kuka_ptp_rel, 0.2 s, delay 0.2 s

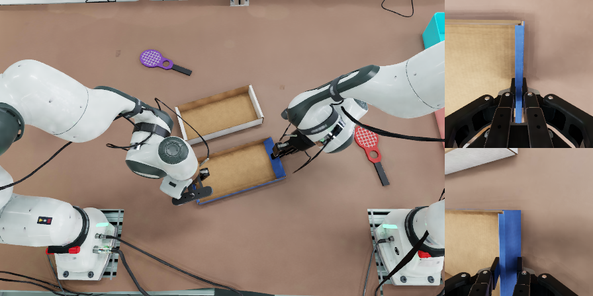R joints 6 24 45 -144 82 170 -50, 254 -125 25, -15 51 -84, 23 -81 -54, 26. L joints -4 19 -51 -154 47 160 63, 159 171 22, -1 0 -100, -30 95 0, 10. Camera -65 22 1036, 33 4 -94, 1 -100 -4

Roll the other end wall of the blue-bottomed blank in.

R: PTP_REL {A1 5.95, A2 -1.30, A3 -5.13, A4 -0.46, A5 -7.48, A6 -0.18, A7 8.89}
R: GRIP(26.4)
L: PTP_REL {A1 -0.06, A2 0.11, A3 0.09, A4 0.15, A5 0.05, A6 -0.08, A7 0.02}
L: GRIP(0.0)
